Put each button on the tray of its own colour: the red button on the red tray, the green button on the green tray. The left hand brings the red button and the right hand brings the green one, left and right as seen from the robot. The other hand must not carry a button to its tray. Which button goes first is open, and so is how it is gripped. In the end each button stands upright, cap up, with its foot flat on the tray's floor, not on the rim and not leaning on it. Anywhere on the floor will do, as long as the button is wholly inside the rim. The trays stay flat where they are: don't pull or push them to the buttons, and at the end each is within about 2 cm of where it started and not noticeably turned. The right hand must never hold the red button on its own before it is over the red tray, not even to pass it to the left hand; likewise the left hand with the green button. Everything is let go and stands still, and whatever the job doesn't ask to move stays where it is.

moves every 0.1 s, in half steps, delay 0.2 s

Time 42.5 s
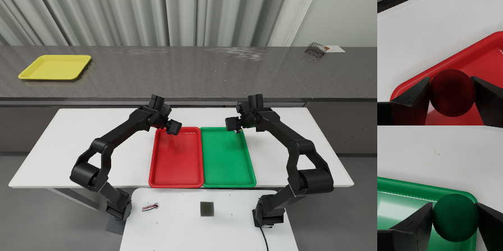C552 R566665382488580558598500519034 L478666382530579553587500451033

R486502479 L500502482
R484504477 L502504475
R484508475 L503504470
R486506479 L502504475
R489512482 L503514479
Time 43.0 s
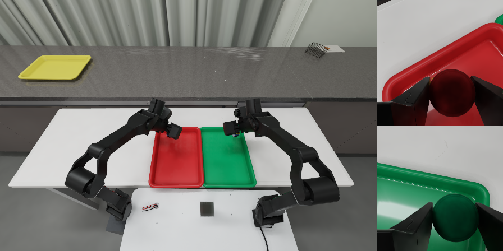C552 R562666376487580559598500522034 L479667376531579553586500449033

R489518482 L503520481
R489522482 L501522479
R490520484 L500518482
R494520491 L501522487
R497526495 L500528494
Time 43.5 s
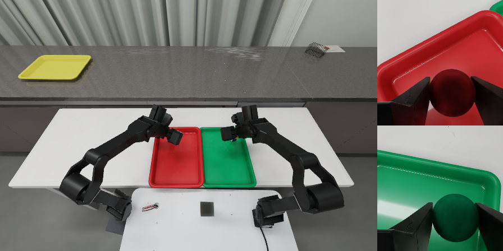C552 R559670372487580559598500522034 L479670371531579553586500449033

R497532495 L499530496
R499528496 L499524496
R500522498 L500522498
R500520500 L502522500
R500516500 L500516500
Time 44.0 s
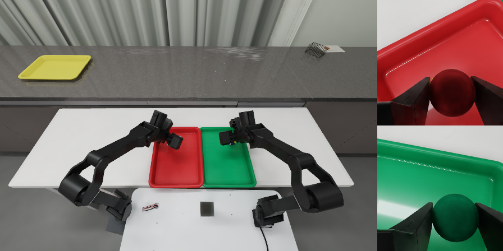C552 R559676371487580559598500522034 L479676369531579553586500449033

R502512500 L500510500
R500504498500500500524 L500504500500500500523
R498502500500500500523 L500504500500500500523
R498500500500500500523 L500502500500500500523
hold
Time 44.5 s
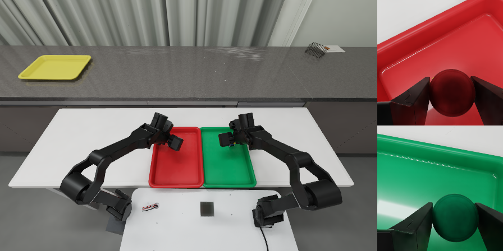C552 R559678370487580559598500522053 L480679369531579553586500449053

hold
hold
hold
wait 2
R503490495498500500530 L497490497498500500529
R502478491500500500530 L494478491500500500529
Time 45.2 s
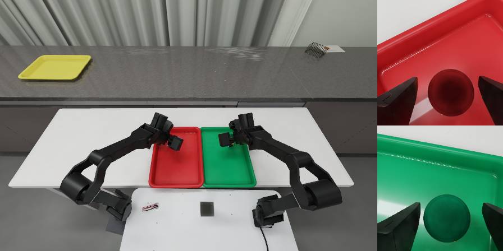C552 R559678370487580559598500521056 L480679369531579553586500449057

R501472489500498500517 L493472489500500500517
R501472489 L494470491
R503472489 L496470491
R502472491 L494470491
R501472489 L494472491
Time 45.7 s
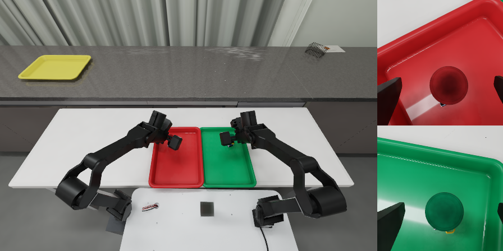C552 R560672368487580559598500521085 L478673367531579553586500449087

R501470489 L494470491
R500482492 L494480493
R501490498 L499490496
R500500498
hold
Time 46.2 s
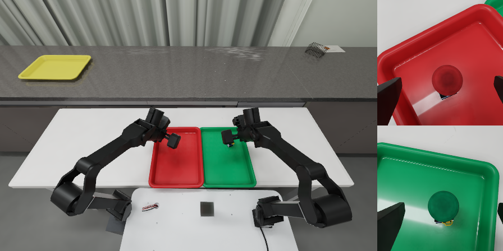C552 R560667367487580559598500522085 L477667366531579553586500450087

hold
hold
hold
hold
hold
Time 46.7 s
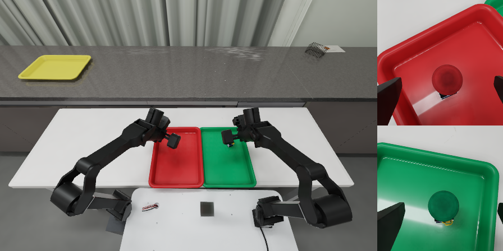C552 R560666366487580559598500522085 L477667366531579553586500450087

hold
hold
hold
hold
hold
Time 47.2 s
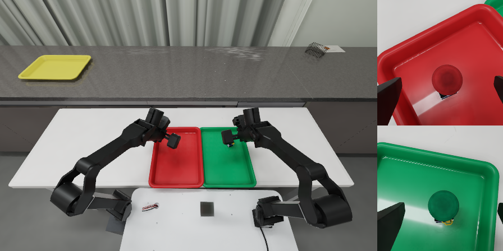C552 R560667366487580559598500522085 L477667366531579553586500450087

hold
hold
hold
hold
hold
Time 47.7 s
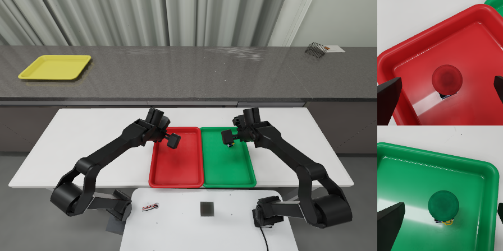C552 R560667366487580558598500522085 L477667366531579553586500450087

done
